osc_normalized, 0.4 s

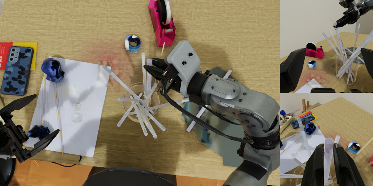R 305 -3 266, 40 81 -43, 86 -49 -13, 11. L 167 201 271, 65 -75 10, -75 -66 -7, 80. Camera 149 19 701, 20 -1 -98, 12 -99 4

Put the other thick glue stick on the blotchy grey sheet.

[0.080, 0.074, 0.360, -0.049, 0.006, 0.053, 1.00, 0.000, 0.000, 0.000, 0.000, 0.000, 0.000, -1.00]
